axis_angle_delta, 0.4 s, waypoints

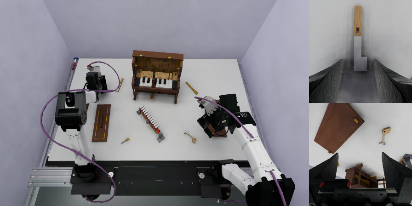R 215 -268 147, 44 21 -87, -64 76 -14, 93. L 513 347 23, 81 14 -58, 17 -99 0, 48. Camera -159 19 971, 51 -1 -86, 1 -100 1

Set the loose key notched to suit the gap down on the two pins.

right position: 0.0 0.0 0.0
left position: 0.1 -0.2 -0.1; rotation: -0.28 -0.72 -0.64 0.4; gripper: 4.7
